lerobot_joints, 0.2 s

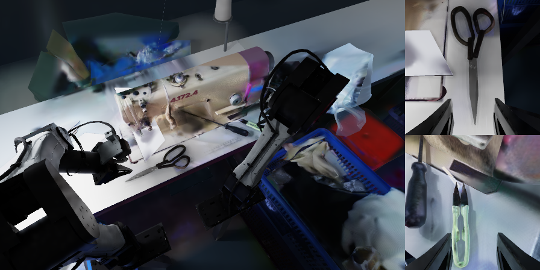R joints -72 116 70 -58 -44 -109, 203 -412 39, 60 38 -70, 52 -85 -1, 44. L joints 9 84 51 -64 39 101, 217 88 101, 0 -64 -77, -100 -2 2, 40. Camera -126 2 703, 47 -24 -85, -44 -90 0
{"right_j1.pos": -71.9, "right_j2.pos": 115.9, "right_j3.pos": 70.3, "right_j4.pos": -58.4, "right_j5.pos": -43.6, "right_j6.pos": -109.0, "right_grip.pos": 45, "left_j1.pos": 9.3, "left_j2.pos": 84.1, "left_j3.pos": 50.7, "left_j4.pos": -64.4, "left_j5.pos": 39.1, "left_j6.pos": 100.7, "left_grip.pos": 41}

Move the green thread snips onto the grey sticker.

{"right_j1.pos": -72.1, "right_j2.pos": 114.1, "right_j3.pos": 69.5, "right_j4.pos": -60.6, "right_j5.pos": -42.8, "right_j6.pos": -110.4, "right_grip.pos": 45, "left_j1.pos": 9.3, "left_j2.pos": 84.1, "left_j3.pos": 50.7, "left_j4.pos": -64.4, "left_j5.pos": 39.1, "left_j6.pos": 100.7, "left_grip.pos": 40}
